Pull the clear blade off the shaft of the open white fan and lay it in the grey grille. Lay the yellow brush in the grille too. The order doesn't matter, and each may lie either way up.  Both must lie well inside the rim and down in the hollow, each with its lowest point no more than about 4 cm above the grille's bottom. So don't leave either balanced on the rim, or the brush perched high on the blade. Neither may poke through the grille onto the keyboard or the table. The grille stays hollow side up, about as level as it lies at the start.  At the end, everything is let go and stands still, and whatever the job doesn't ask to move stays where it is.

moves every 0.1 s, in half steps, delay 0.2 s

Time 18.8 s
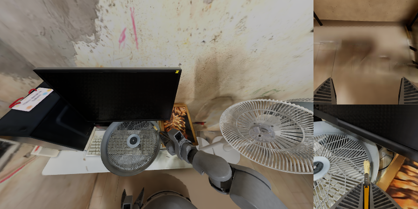C554 R510646298455570556578499563008e595588182 L467717222495587548600501509119e467610104 E500533

R500500500500500500495
R502490496500500500504
R504478494
R506472494
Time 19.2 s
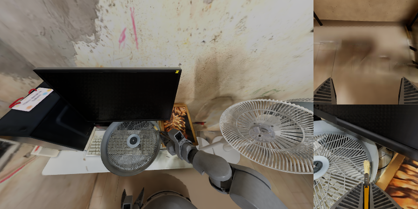C554 R511646298456570556578499563008e595587182 L467717222495587548600501509119e467610104 E500533

R505470492
R502480494
R502492498
hold
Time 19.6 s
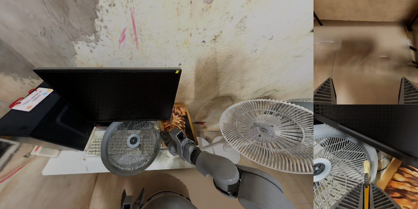C554 R511640296456570556578499563008e597587183 L467717222495587548600501509119e467610104 E500533

hold
hold
hold
R484498499500502500500
R468500500500504500500
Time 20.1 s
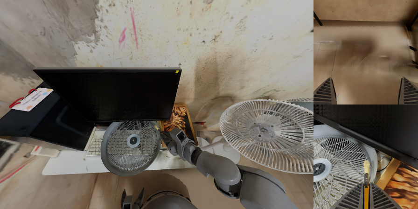C554 R512640296456570556578499563008e596587183 L467717222495587548600501509119e467610104 E500533

R438500497498508502500
R418500498498512502500
R394498494500512502500
R384498495500512502500
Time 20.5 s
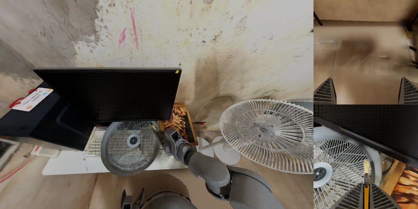C554 R505641297459571558581499559008e588587182 L467717222495587548600501508119e467610104 E500533

R396504498500510502500
R412514497502508500500
R448536500
R470554500
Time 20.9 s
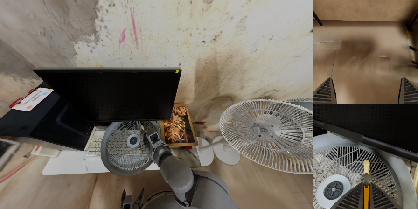C554 R484644296464571561586500551008e569584181 L467717222495587548600501508119e467610104 E500533

R490554503
R496544502
R498532504
R498526502
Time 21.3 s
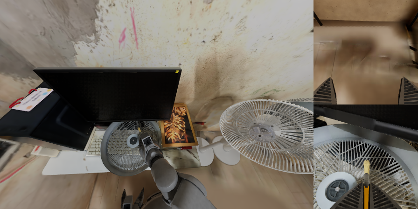C554 R481655296465571561587500550008e563582179 L467717222495587548600501509119e467610104 E500533

R496512502500500500536
R498502500500500500536
R496494502502500500520
R498496502
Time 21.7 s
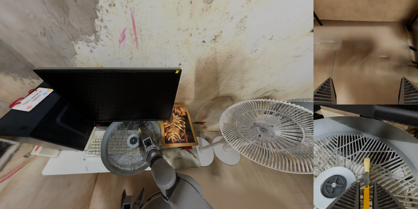C554 R481659296465571561587500550032e562582178 L467717222495587548600501509119e467610104 E500533

hold
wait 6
R502484494500500500506
R505468490500500500506
R516444481500500500515
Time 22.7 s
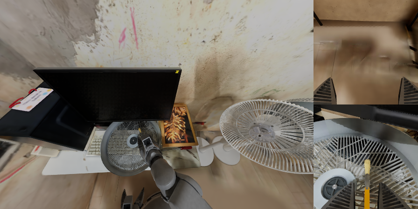C554 R480657297465570562587500550044e562583178 L467717222495587548600501509119e467610104 E500533

R526426474502498500513
R557418466510496497515
R585420460517496493510
R606434456519494493513
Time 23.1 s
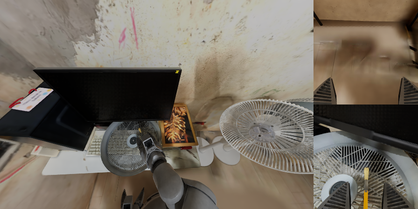C554 R484643293465568564586497551061e570588177 L467717222495587548600501509119e467610104 E500533

R614442455519494493509
R626452456517496491512
R626458456517496489509
R628466456517498487512
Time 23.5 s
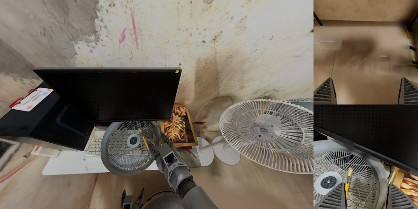C554 R504627285465560572584486552077e590597170 L467717222495587548600501509119e467610104 E500533

R630468456515498487509
R630472454513496485512e632482452
R630476454513496483509e636466448
R633476460514498481512
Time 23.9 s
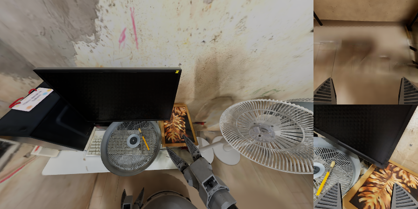C554 R530617277468553579582473551093e613599161 L467717222495587548600501509119e467610104 E500533

R632480458512498479509
R630486458510498475512
R630492458510498471509
R631498462511498465509
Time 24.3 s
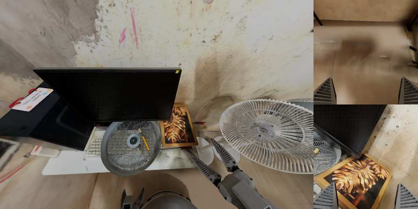C554 R560609270475547585576455547110e642586147 L467717222495587548600501509119e467610104 E500533

R631508462511498459506
R627520466508498452500e545428411
R627534464506496448500e520468401
R623550463500498450500
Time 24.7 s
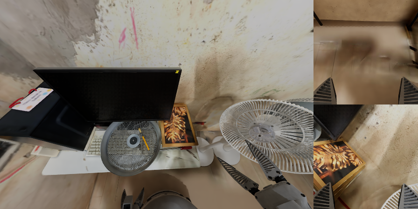C554 R587600268487539591559429538118e658568132 L467717222495587548600501509119e467610104 E500533

R619554467498498452500
R610544476500496452500e504480428
R604538480500496454500e501482436
R591524487501496460500
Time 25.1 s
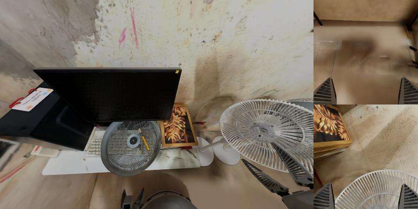C554 R609603265497536593532412535118e661562118 L467717222495587548600501509119e467610104 E500533

R577520490499496466500
R555518490498498476500
R539514493499500484500
R522506498501500492500e497508488
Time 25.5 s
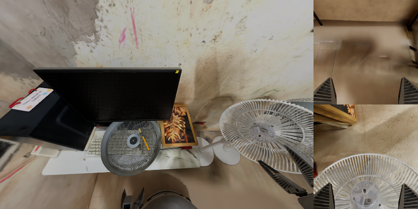C554 R625605264504533594505406533118e661559109 L467717222495587548600501509119e467610104 E500533

R510502499e497510490
R506496502
R504494504
R504496502
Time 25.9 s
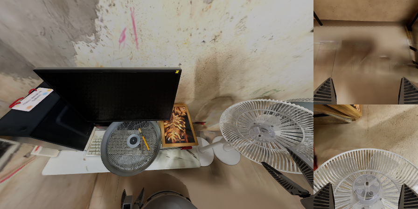C554 R629607263505533594500406533118e661559107 L467717222495587548600501509119e467610104 E500533

R504496502
R502498502
hold
hold
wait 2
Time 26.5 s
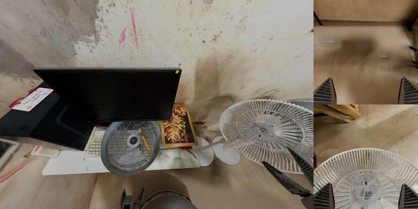C554 R629607263506533594500406533118e661559108 L467717222495587548600501509119e467610104 E500533

R505504512
R510510523
R515516543
R519518560
R523514570502500498500e499514558
R520512572e497516560
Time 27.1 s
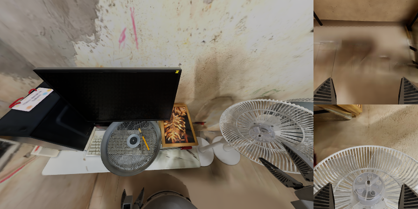C554 R633611269506534594500406534118e661559113 L467717222495587548600501509119e467610104 E500533

R521488568508500499500
R518482556508498499500
R515492537502498498496
R516494529e493526511
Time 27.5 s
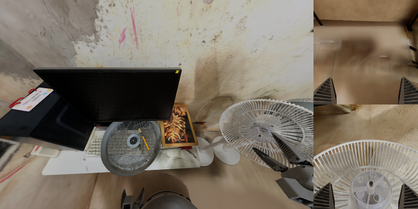C554 R637616280507533594499406533118e661561123 L467717222495587548600501509119e467610104 E500533

R514500523502500500494e490540501
R516488527504502504500
R509488519504500502484
R502496506502500500484e496510500
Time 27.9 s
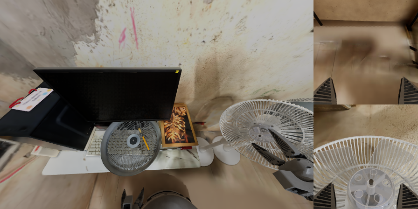C554 R641617286507533594498406533112e660564126 L467717222495587548600501509119e467610104 E500533

R498500502500500500484
R498498500500500500484
R498498500500500500484
R498498500500500500492
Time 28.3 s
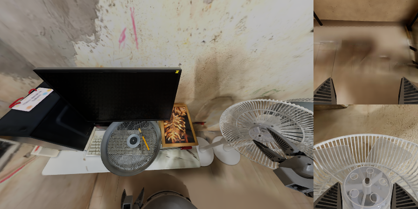C554 R642616287507532594499405532091e660565126 L467717222495587548600501509119e467610104 E500533

R500498500500500500492
R488496493500500500492
R479494486
R471492482e488532477
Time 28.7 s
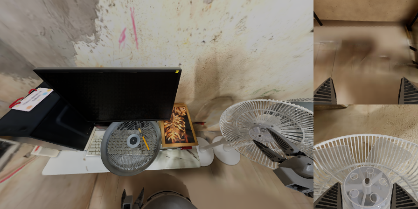C554 R641616287507532594499405533090e660565126 L467717222495587548600501509119e467610104 E500533

R469492482e484540475
R469492482
R469490482
R468494477
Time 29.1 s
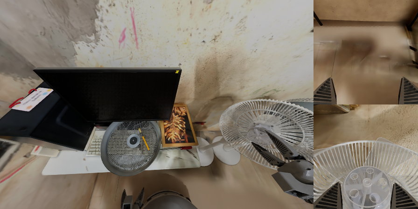C554 R635615283506532594498405533090e658570123 L467717222495587548600501509119e467610104 E500533

R466494475e487524481
R479496484e489524483
R492502493
hold
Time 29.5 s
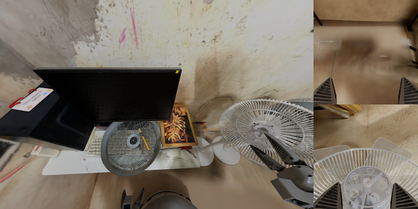C554 R629613279506532594498405532090e657572120 L467717222495587548600501509119e467610104 E500533

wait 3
R487498491502498504490
R471496484504498506490
R444494468503494510490
R427492456505494512490
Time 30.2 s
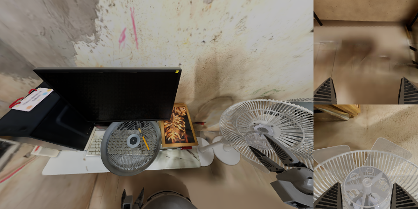C554 R627612278506532595500405532090e656574118 L467717222495587548600501509119e467610104 E500533

R408492445505492518490e479526454
R393496436504490522490e476528450
R383502433502490522490
R381504435500490522490
